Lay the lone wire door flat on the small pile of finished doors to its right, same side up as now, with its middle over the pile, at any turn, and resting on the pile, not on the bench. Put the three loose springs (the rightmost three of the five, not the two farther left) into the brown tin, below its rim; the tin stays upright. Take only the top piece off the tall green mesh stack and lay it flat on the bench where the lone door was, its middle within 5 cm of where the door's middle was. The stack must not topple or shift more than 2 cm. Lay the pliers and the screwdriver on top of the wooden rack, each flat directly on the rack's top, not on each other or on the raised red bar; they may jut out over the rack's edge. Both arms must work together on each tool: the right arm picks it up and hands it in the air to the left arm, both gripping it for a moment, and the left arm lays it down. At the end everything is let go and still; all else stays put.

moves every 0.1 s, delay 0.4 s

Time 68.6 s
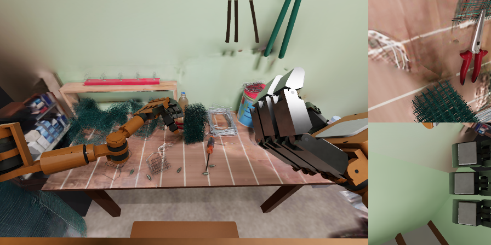C543 R547542309462459583566551555038e618602298 L487633377538583460470552580115e375595297 E500543

L504504498
L502504499
L501505500
L500505500
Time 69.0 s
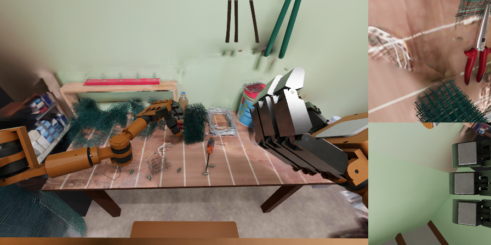C543 R547542309462459583566551555038e618602298 L489635375536584460469551580115e377598297 E500543

L500504500e502508496
L500503500e502508496
L500503500
L500503500
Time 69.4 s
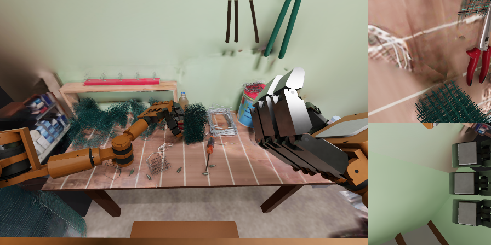C543 R547542309462459583566551555038e618602298 L490637375535585460469551580115e378599296 E500543

L500503500
L500502500
hold
L500502500
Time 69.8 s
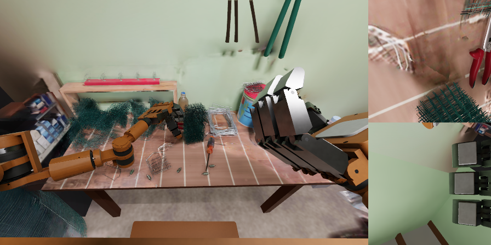C543 R547542309462459583566551555038e618602298 L490639375535585460469551580115e379601295 E500543

L500502499
L500502499
L500502500
L501502500
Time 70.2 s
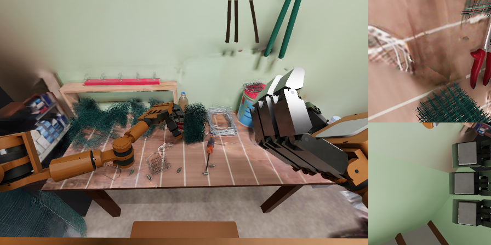C543 R547542309462459583566551555038e618602298 L490640375535585460469551580115e379602295 E500543

L500503500
L500503500
L500502500
hold
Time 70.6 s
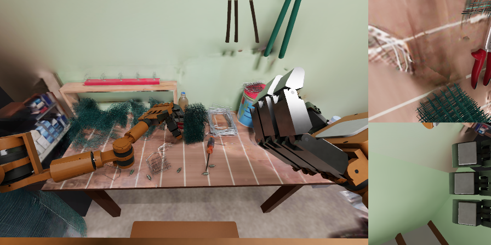C543 R547542309462459583566551555038e618602298 L490640375536585461469550581115e379602295 E500543

hold
hold
hold
hold
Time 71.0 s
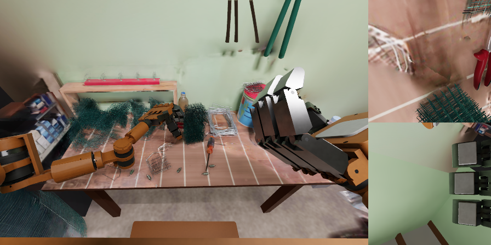C543 R547542309462459583566551555038e618602298 L490641375536585461469550581115e379603294 E500543

L502501497501498500500
L504502493502496500500
L505502491502496500500
L505502491502496499500
L504503492502496499500
L503503492501496499500
L503503492501496499500
L502503492502496499500
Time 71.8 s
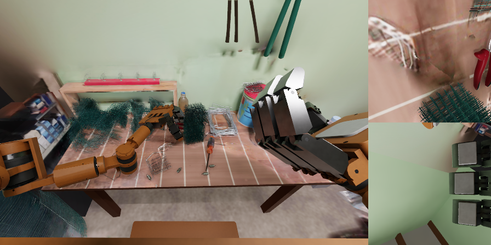C543 R547542309462459583566551555038e618602298 L491642373537586464465549580115e381606293 E500543

L501501495
L501496500
L500492503
L501489504
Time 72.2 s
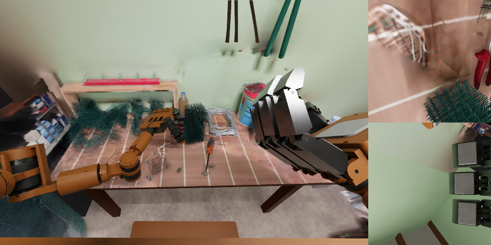C543 R547542309462459583566551555038e618602298 L493643369541586469461547579115e384610290 E500543

L503487505
L503486505
L502490503
L501496501
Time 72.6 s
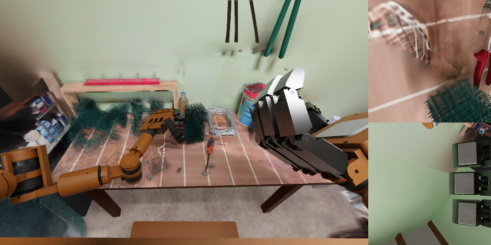C543 R547542309462459583566551555038e618602298 L494642369541586470460547579115e384611290 E500543

hold
hold
hold
L504499501500496497500
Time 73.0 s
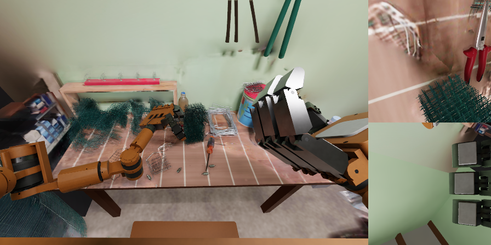C543 R547542309462459583566551555038e618602298 L494638371541586470460547579115e385609292 E500543

L507499502500491494500
L507502502500490494500
L507505501501490494500
L505507500501494496500
L503509500
L501507501
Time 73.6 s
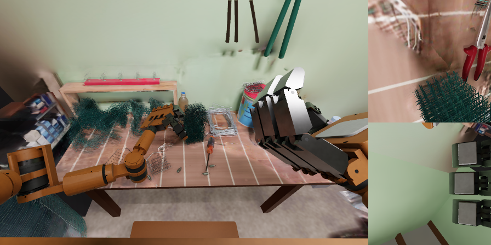C543 R547542309462459583566551555038e618602298 L496638371548583474456549575115e389612290 E500543

L500506500
L501503497500497499500
L501500494500495498500
L502499493500495498500
